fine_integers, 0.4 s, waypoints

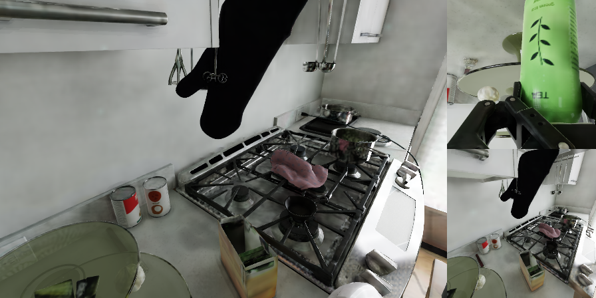R 351 523 174, 70 32 -64, -41 91 2, 63. Camera 274 561 503, 65 -62 -43, -69 -72 -1
35071,52257,17353,-4639,22239,2395,6334

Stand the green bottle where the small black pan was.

34203,46658,23493,-3496,22459,1612,2320
